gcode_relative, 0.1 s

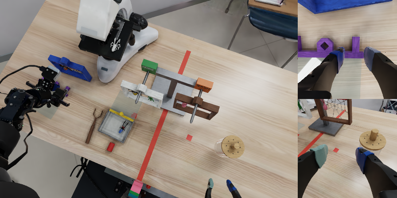R 178 -207 172, 88 40 -25, 41 -91 -1, 42. L 272 389 34, 51 -5 -86, -11 -99 -1, 29. Camera 160 -3 820, 25 10 -96, 38 -93 0

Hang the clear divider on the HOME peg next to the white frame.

T1 G91 G1 X0.0 Y0.0 Z0.0 A0.0 B0.0 C0.0 S40.4
T2 G91 G1 X4.1 Y-0.7 Z-5.4 A0.0 B0.0 C0.0 S27.8
